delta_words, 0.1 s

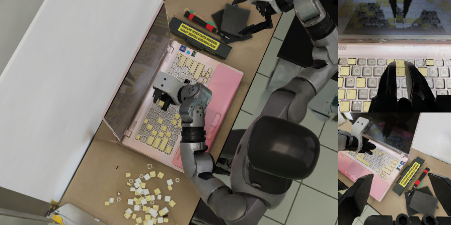R 181 1160 560, -79 60 -14, -14 5 99, 81. L -22 1338 403, -57 78 27, 43 1 90, 12. Camera 1389, 0 97 25, 100 0 0

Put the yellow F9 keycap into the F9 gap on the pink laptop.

R right 0 L right 2 down 1 away 8 ccw 1 tipleft 1 close 6
